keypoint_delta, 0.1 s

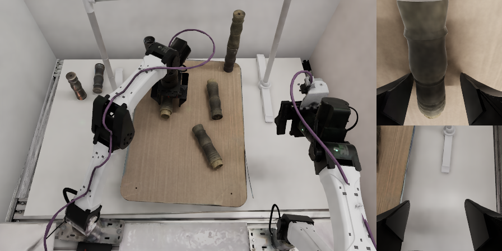R 313 705 432, -8 51 86, 100 1 9, 80. L -56 837 581, 1 97 23, 100 1 -8, 67. Camera 961, 1 87 50, 100 -1 0

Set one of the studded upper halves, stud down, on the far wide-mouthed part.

R500500500495500499504500500 L494502499497503487506504488
